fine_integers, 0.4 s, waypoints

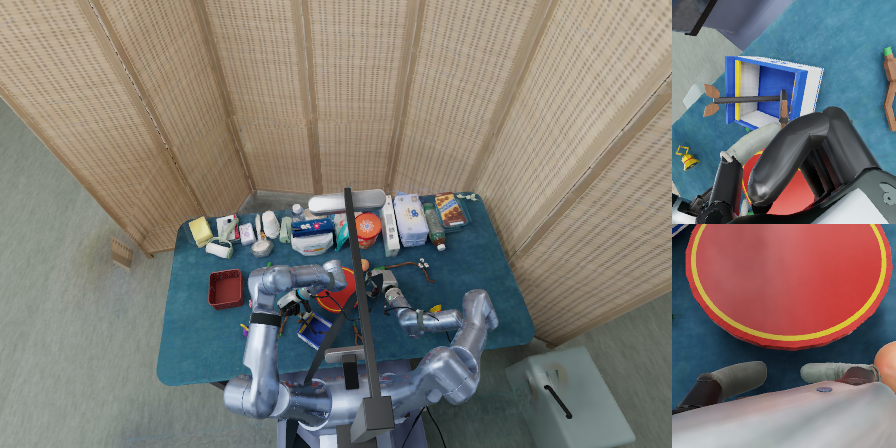R 403 -111 48, 1 64 -77, 100 -1 1, 26, tips -9 93 118, -23 121 144, -32 80 99, -43 85 79, -59 88 69. L 287 132 116, -32 -40 -86, 44 74 -51, 3, tips 11 97 110, 34 111 139, 27 81 76, 46 85 70, 60 86 57. Camera -117 35 1324, 54 -3 -84, -8 -100 -2
40329,-11141,4753,-18284,-18104,-6712,2587,-862,9283,11776,-2268,12109,14435,-3182,7969,9936,-4302,8484,7860,-5935,8795,6858,28650,13229,11609,-7771,-27308,7305,288,1065,9745,10965,3375,11075,13879,2724,8098,7577,4570,8532,7002,6032,8575,5740

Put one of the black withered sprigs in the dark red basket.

40339,-11130,4757,-18279,-18110,-6698,2508,-868,9244,11850,-2265,12170,14449,-3182,7969,9936,-4302,8483,7861,-5936,8794,6860,28756,13461,16533,-7874,-27348,7413,0,1070,9740,10983,3375,11081,13882,2724,8098,7577,4570,8532,7002,6034,8574,5742
